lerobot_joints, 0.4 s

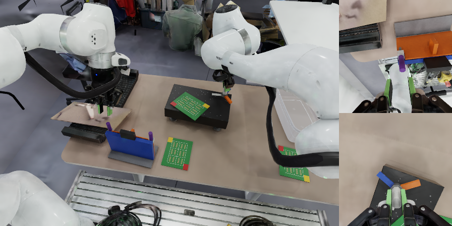R joints 45 27 -17 -78 -4 103 106, 605 -90 171, 6 -20 -98, -96 -28 0, 19. L joints -25 -20 15 -127 3 88 -5, 354 353 215, -35 2 -94, -9 -100 1, 32. Camera -113 37 798, 64 11 -76, 17 -99 0
{"right_j1.pos": 45.3, "right_j2.pos": 27.5, "right_j3.pos": -17.2, "right_j4.pos": -78.4, "right_j5.pos": -4.0, "right_j6.pos": 102.7, "right_j7.pos": 106.1, "right_grip.pos": 21, "left_j1.pos": -24.8, "left_j2.pos": -19.6, "left_j3.pos": 14.8, "left_j4.pos": -126.9, "left_j5.pos": 2.6, "left_j6.pos": 88.2, "left_j7.pos": -5.3, "left_grip.pos": 36}

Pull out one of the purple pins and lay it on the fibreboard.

{"right_j1.pos": 45.1, "right_j2.pos": 33.7, "right_j3.pos": -18.9, "right_j4.pos": -72.7, "right_j5.pos": -0.3, "right_j6.pos": 100.0, "right_j7.pos": 119.8, "right_grip.pos": 0, "left_j1.pos": -25.3, "left_j2.pos": -19.6, "left_j3.pos": 14.4, "left_j4.pos": -126.8, "left_j5.pos": 2.9, "left_j6.pos": 88.6, "left_j7.pos": -5.6, "left_grip.pos": 37}
